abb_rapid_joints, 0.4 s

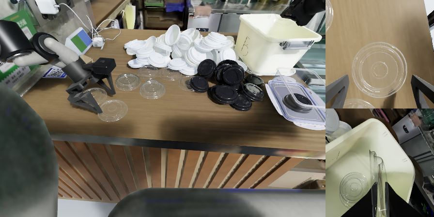R joints -51 57 -21 -87 14 26 -38, 703 -366 203, 85 15 -51, 49 -60 63, 9. L joints -66 81 -65 -107 26 -7 -75, 418 234 43, -12 -49 -86, -97 24 0, 82. Torso joints 697. Base. Camera 64 62 373, 70 0 -72, 1 -100 1
T_ROB_R: MoveAbsJ [-50.9,57.1,-21.1,-87.4,14.1,26.4,-37.6], vmax, fine, tool0;
T_ROB_R: g_MoveTo 9.4;
T_ROB_L: MoveAbsJ [-65.9,81.1,-64.6,-106.5,25.5,-6.8,-74.8], vmax, fine, tool0;
T_ROB_L: g_MoveTo 82.2;
Set_torso [697.2];
Set_base [0.0,0.0,0.0];

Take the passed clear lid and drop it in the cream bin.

T_ROB_R: MoveAbsJ [-52.7,48.1,-19.6,-79.7,14.1,37.7,-34.9], vmax, fine, tool0;
T_ROB_R: g_MoveTo 7.9;
T_ROB_L: MoveAbsJ [-65.0,80.3,-66.0,-107.7,24.2,-5.6,-72.0], vmax, fine, tool0;
T_ROB_L: g_MoveTo 81.8;
Set_base [0.0,0.0,-0.1];
